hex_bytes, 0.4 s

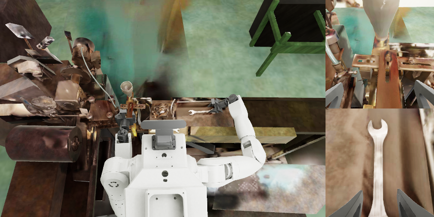R 370 1354 687, -72 69 -2, -6 -2 100, 43. L -255 1205 579, -5 39 92, 100 0 5, 89. Camera 1397, 0 89 46, 100 0 0

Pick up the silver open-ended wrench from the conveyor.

7EA7FE82C8097D080181E80080080080080080002D
